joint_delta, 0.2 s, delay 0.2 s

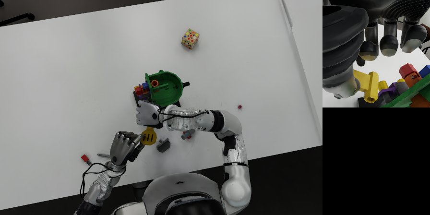R joints -67 -26 39 -13 -29 -10 71, 266 49 208, 18 -11 -98, -28 -96 5, 27, tips -8 -79 132, -10 -119 133, 2 -77 89, 16 -82 84, 33 -86 75. L joints 26 63 -6 -46 19 -10 29, 207 77 214, 37 -85 -38, 57 -12 82, 5, tips -2 85 129, -5 104 128, 3 80 84, 18 83 80, 32 84 73. Camera 136 38 864, 24 -4 -97, -17 -99 0

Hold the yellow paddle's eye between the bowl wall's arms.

R479504485507524511519504t500500500i500501500r500500500 L500500500500500500500495t500500500r500500500
